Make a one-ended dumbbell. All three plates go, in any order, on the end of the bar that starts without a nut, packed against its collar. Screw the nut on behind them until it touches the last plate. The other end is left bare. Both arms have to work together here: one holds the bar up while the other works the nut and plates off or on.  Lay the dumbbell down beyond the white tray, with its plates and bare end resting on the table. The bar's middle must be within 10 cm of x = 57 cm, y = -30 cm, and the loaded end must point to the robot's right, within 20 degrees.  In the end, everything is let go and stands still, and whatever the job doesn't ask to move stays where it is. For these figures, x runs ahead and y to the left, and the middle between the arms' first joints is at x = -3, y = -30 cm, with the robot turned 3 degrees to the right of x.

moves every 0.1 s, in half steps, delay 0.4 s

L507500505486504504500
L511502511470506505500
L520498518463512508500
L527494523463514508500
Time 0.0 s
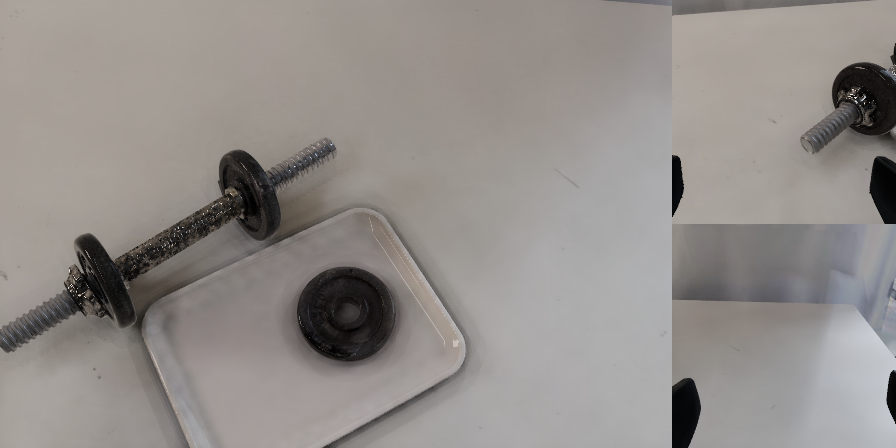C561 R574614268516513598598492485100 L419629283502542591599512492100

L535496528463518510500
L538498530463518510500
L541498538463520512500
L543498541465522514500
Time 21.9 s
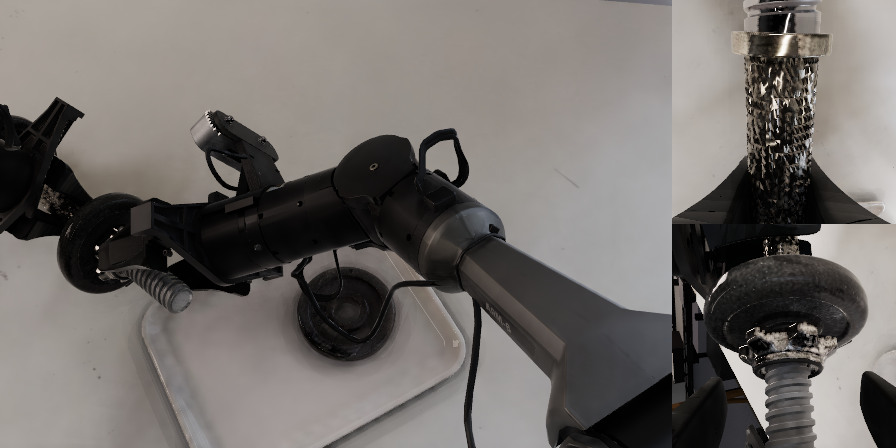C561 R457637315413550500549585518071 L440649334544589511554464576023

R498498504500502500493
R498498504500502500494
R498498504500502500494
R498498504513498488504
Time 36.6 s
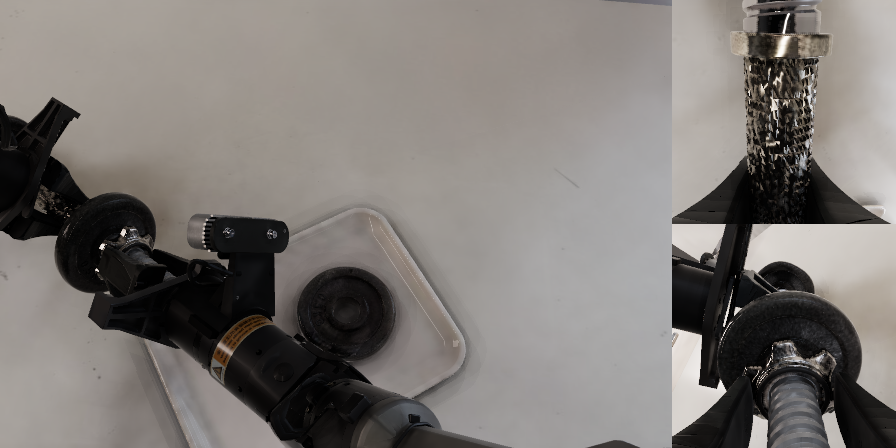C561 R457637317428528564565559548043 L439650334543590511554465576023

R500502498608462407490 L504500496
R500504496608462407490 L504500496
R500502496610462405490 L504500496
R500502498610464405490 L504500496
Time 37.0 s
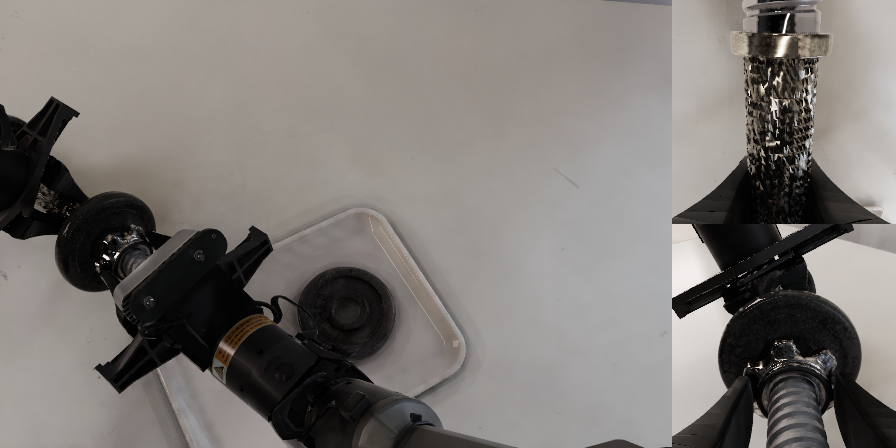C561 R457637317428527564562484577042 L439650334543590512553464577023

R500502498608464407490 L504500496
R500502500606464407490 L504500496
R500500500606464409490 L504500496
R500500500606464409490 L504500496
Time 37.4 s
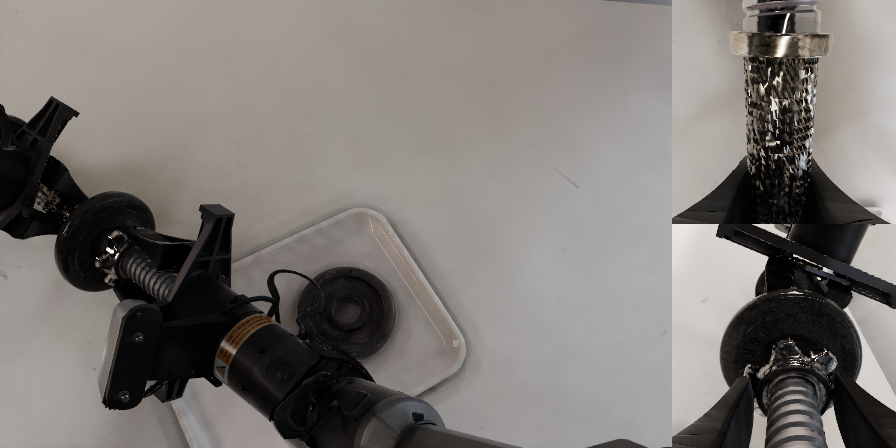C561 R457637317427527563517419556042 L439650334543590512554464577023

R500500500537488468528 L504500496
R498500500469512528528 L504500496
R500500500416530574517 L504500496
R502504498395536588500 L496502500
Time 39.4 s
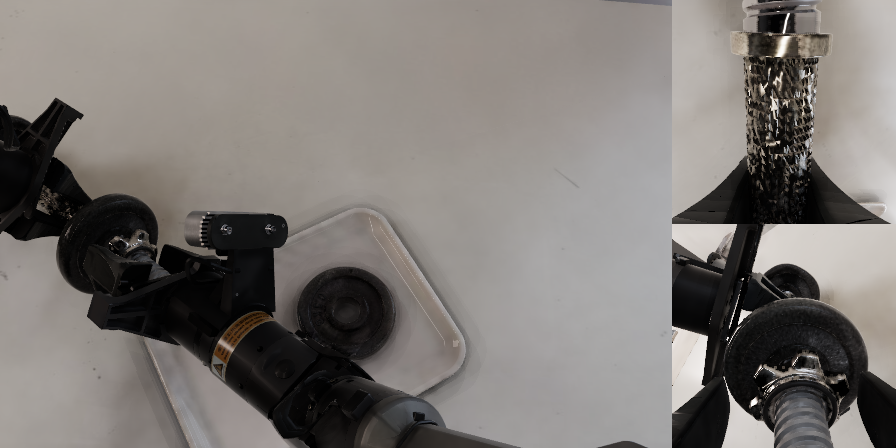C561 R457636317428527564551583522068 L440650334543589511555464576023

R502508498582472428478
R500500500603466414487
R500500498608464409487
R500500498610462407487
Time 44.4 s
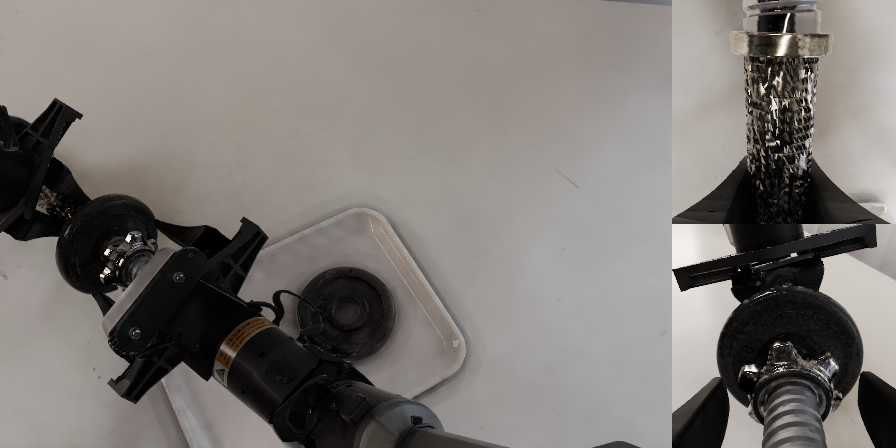C561 R457638317428528564567501575069 L440650334543589511555464576023

R500496500396536592500
R498494500396538592500
R498494500394538593500
R498496500394538595500
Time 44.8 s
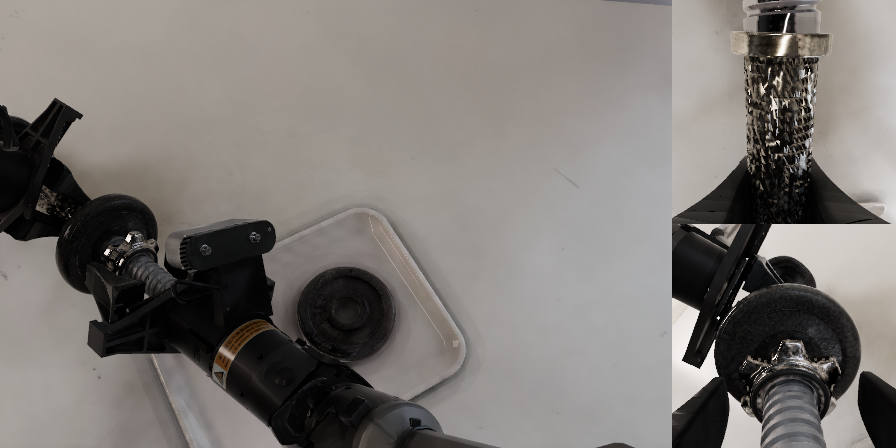C561 R457638316428529564560572535069 L440650334543589511555464576023

R500494502394538595500
R500494502464514534468
R500494502533488472468
R500494502584472428482
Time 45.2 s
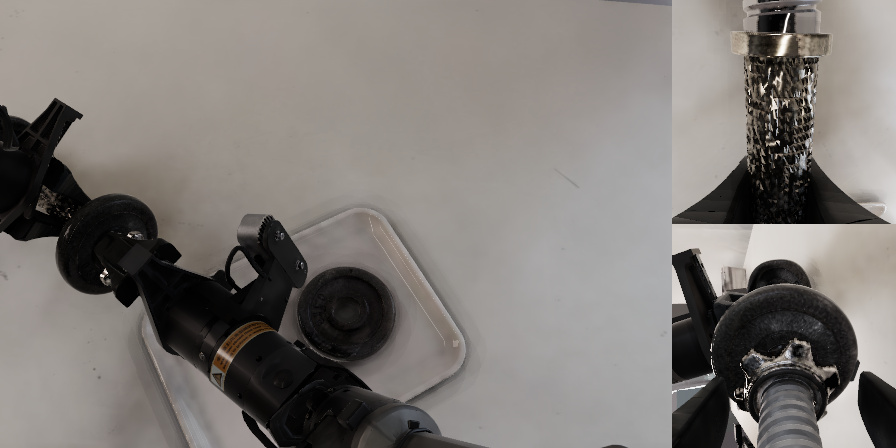C561 R456638316428529563515595473069 L440650334543589511554464576023

R500498500603466412492
R500500498608462407492
R500500498608462405492
R500498500610462405490
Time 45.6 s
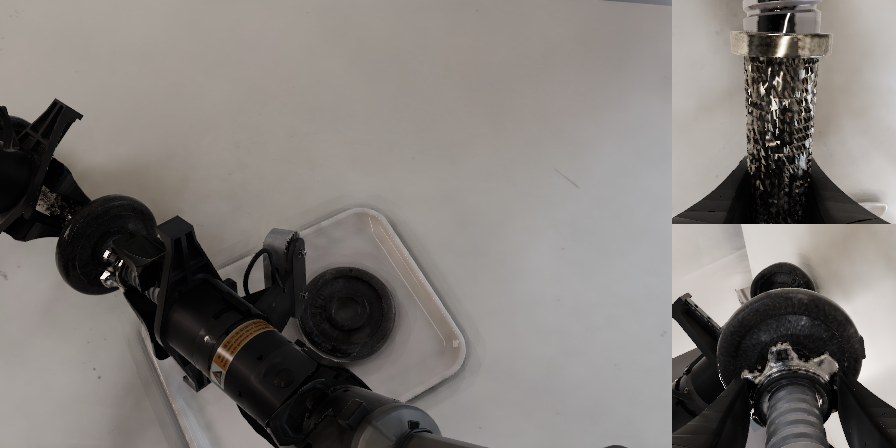C561 R457637316428528564512595471046 L440650334543589511555465576023

R500500500610462405490
R500500500610462405490
R500500500610462405490
R498500500610462403490
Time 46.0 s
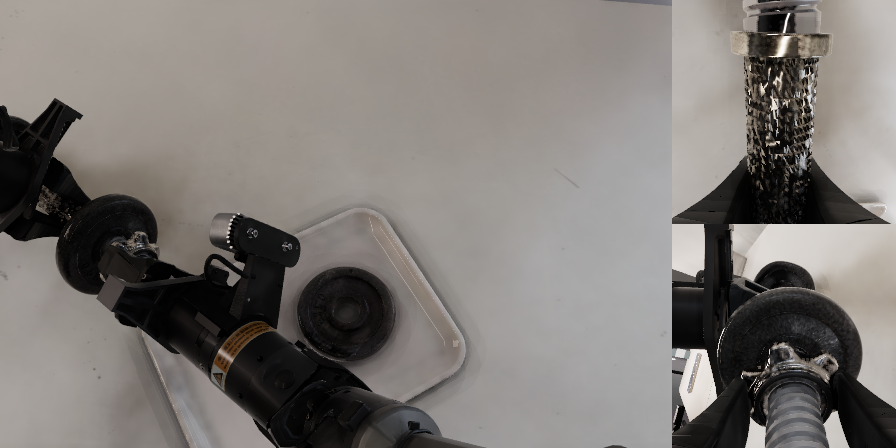C561 R457637316428527564558575533046 L440650334543589511554465576023

R498498500610462403490
R500500500608462403490
R500498500608462405490
R498498500608462405490
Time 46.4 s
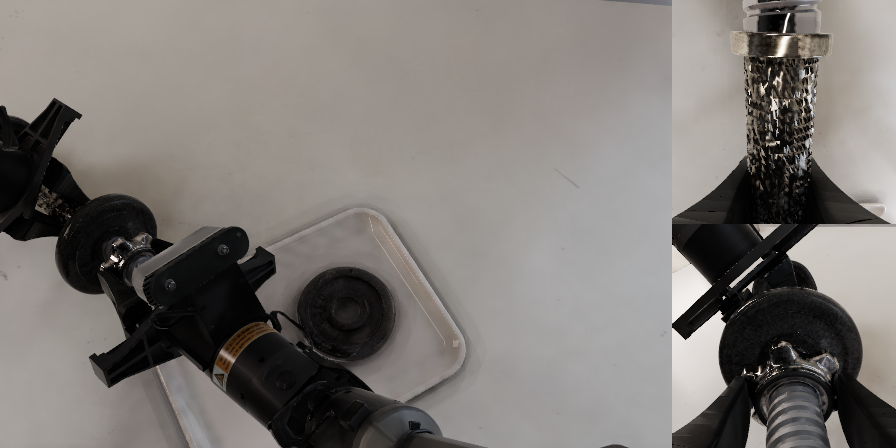C561 R457637316428527564568505573045 L439650334543589511554465576023

R498498500608462405490
R500498500608462405490
R500498500608462405490
R498498500608462405490
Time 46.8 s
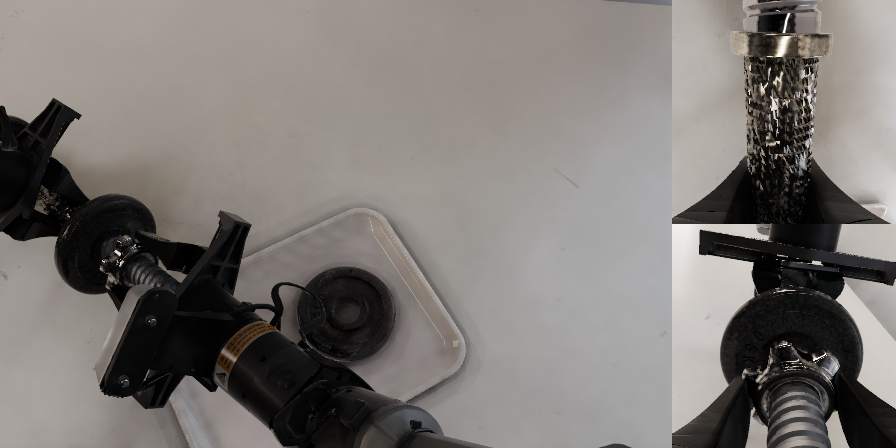C561 R457637316428526564533432566045 L439650334543590511555465576023

R498498500608462405490
R498500500538486465524
R498498500467510526524
R498498500415528570515
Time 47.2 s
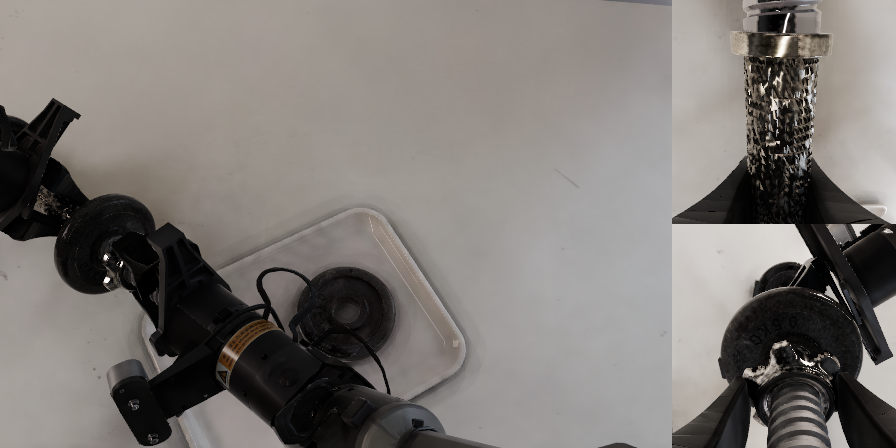C561 R457637316427526563477404514045 L439650334543590511554465576023

R498498500397534586500
R498498500394536591500
R498498500392536593500
R498498500392536593500
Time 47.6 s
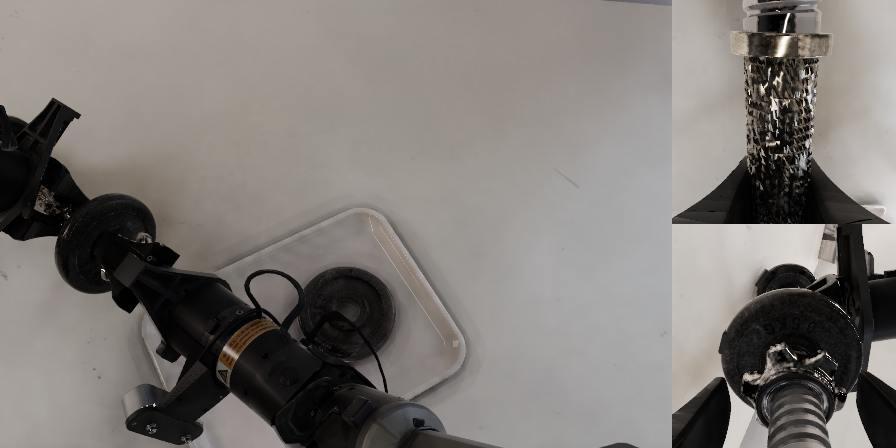C561 R457637316427527563475404512068 L439650334543590511554465576023

R498500500392536593500
R496500498392534593500
R496500498392534593500
R498498498394534593500
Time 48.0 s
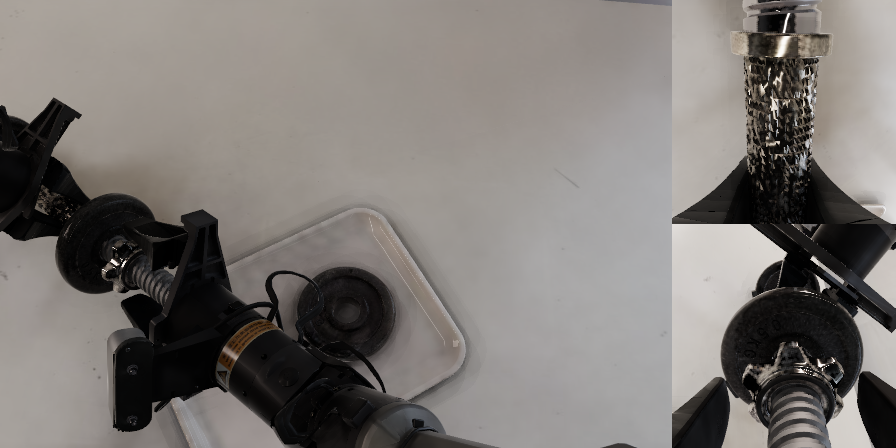C561 R457637317428527564530429564068 L439650334543590511554465576023

R498496500394536593500
R498496500394536593500
R498496500394536593500
R498494500394536593500
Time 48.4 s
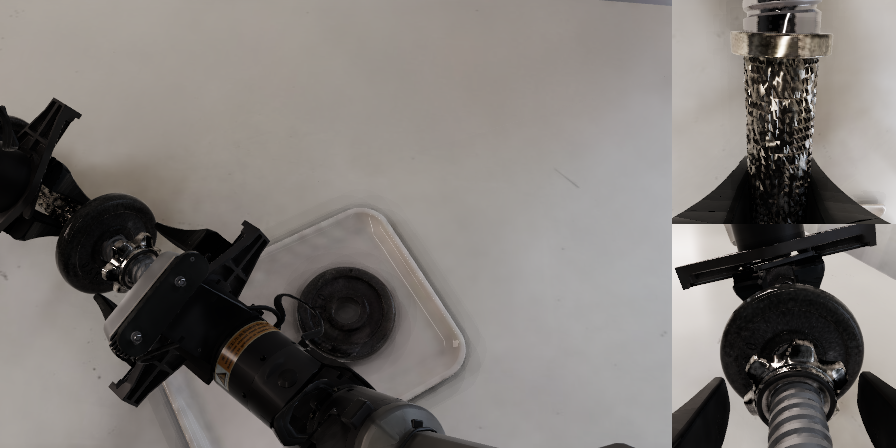C561 R457638316428528564567501574068 L439650334543590511554465576023

R498494500396536592500
R498494500396536592500
R498492502396538594500
R498492502394538595500
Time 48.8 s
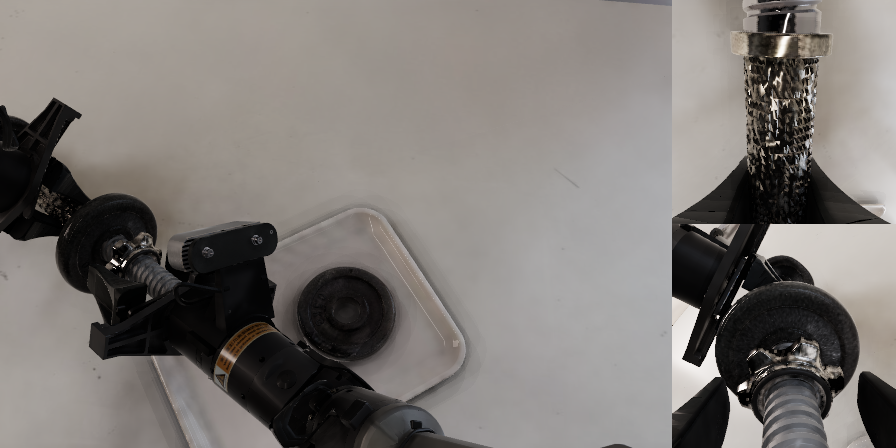C561 R457638316428529564560572535068 L439650334543589511554465576023

R498492502394538595500
R498492502429526564500
R498492502463512532500
R498492502489504511500
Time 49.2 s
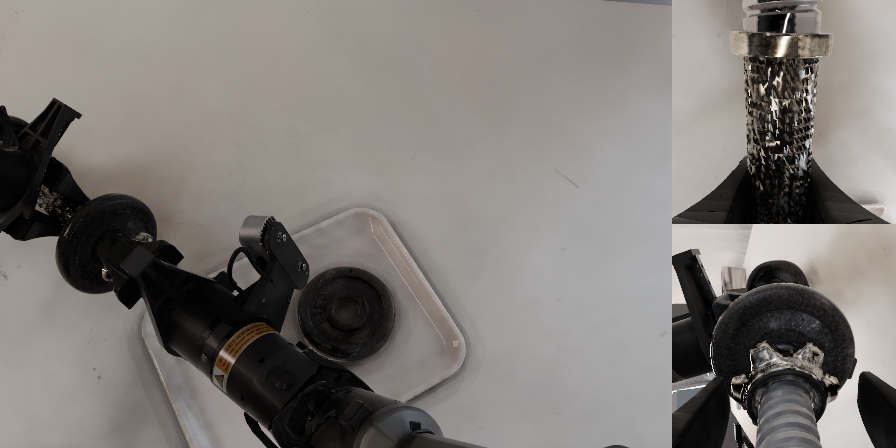C561 R457638315428529563515595474068 L439650334543589511554465576023

R498492504
R498492504
R498492504
R498492504
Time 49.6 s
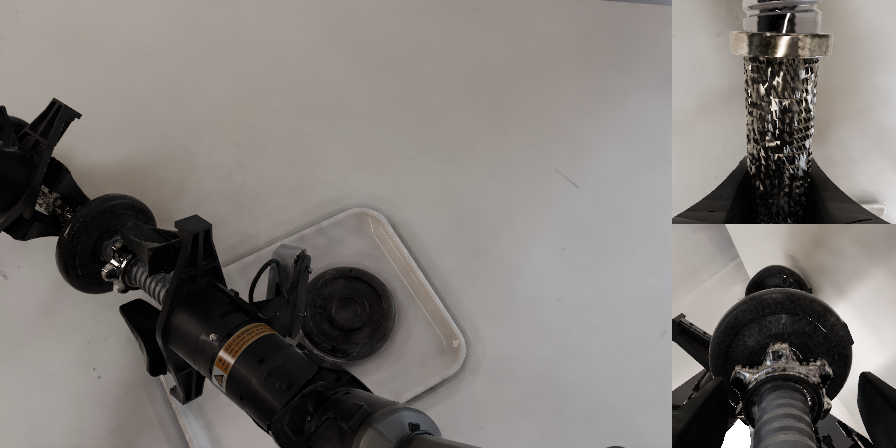C561 R457638315428529563486583445068 L439650334543589511554465576023

R498492504
R500494502
R500496502
hold
hold
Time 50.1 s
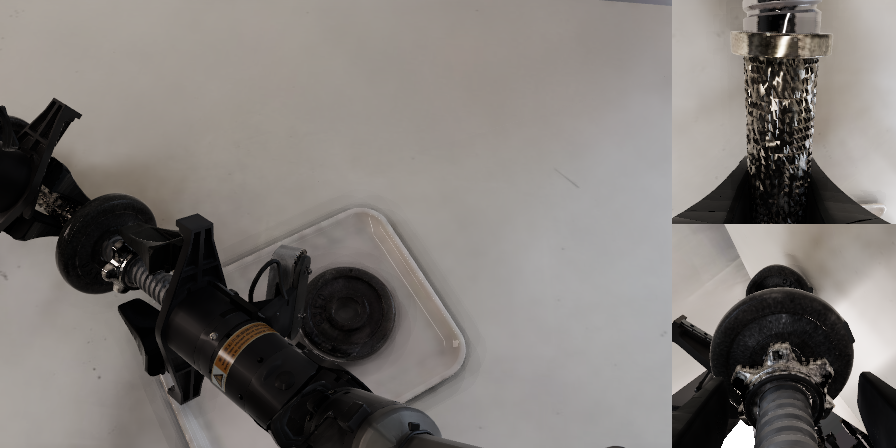C561 R456638316428529563485582445068 L439650334543589511554465576023

R502498500535488470468
R502498500570476440468
R502498500597468417483
R502500498606464407492
R502500498610462407492
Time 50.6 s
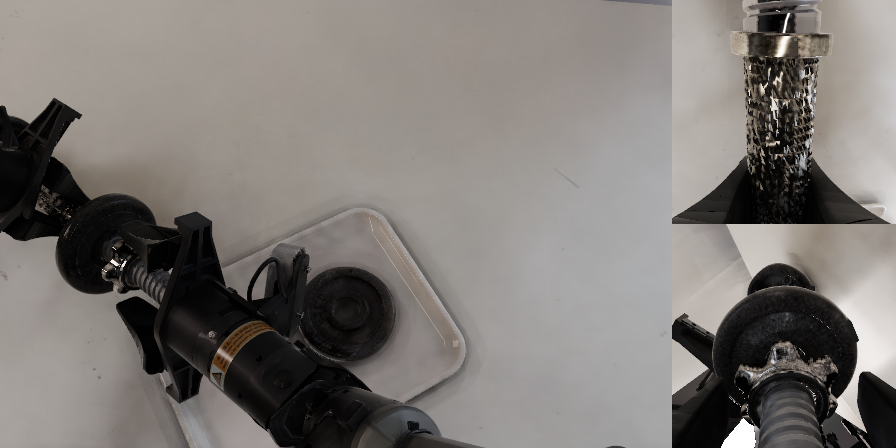C561 R456638316428529563488585448054 L439650334543589511554465576023

R502500498610462407492
R500500498610462407490
R500500496610460405490
R500498496612460405490
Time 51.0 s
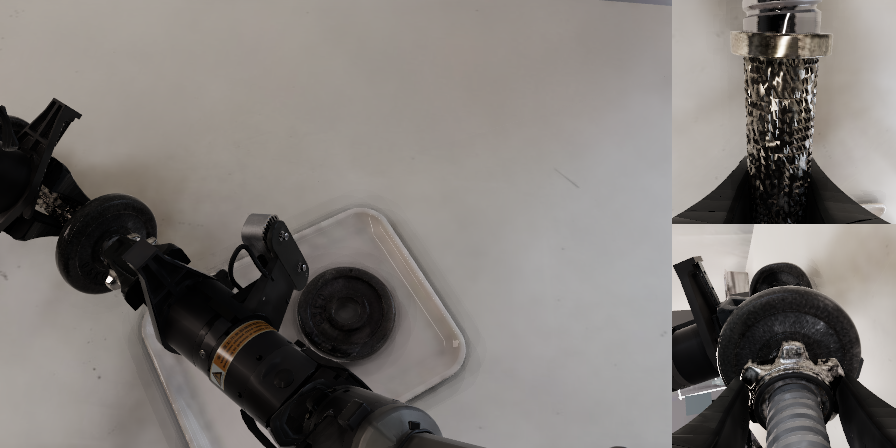C561 R457637316429528564538592502046 L439650334543589511554464576023

R500498496612460405490
R500498496612460405490
R498500496612460405490
R498500496612460405490
